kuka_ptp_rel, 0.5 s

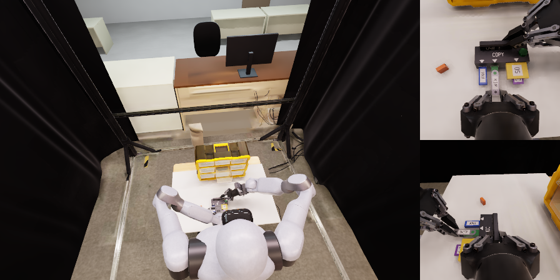R joints 14 52 -95 83 57 10 -28, 416 -8 48, 2 76 -65, 100 -2 0, 13. L joints -6 -69 94 -113 -123 -25 -73, 313 18 18, 42 -3 -91, -4 -100 1, 18. Camera -80 74 1383, 63 -3 -78, -9 -100 -3

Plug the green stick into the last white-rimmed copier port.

R: PTP_REL {A1 0.07, A2 0.02, A3 -0.01, A4 -0.08, A5 0.06, A6 -0.04, A7 -0.22}
R: GRIP(3.4)
L: PTP_REL {A1 -0.02, A2 0.06, A3 0.10, A4 -0.18, A5 -0.13, A6 0.10, A7 0.21}
L: GRIP(30.2)
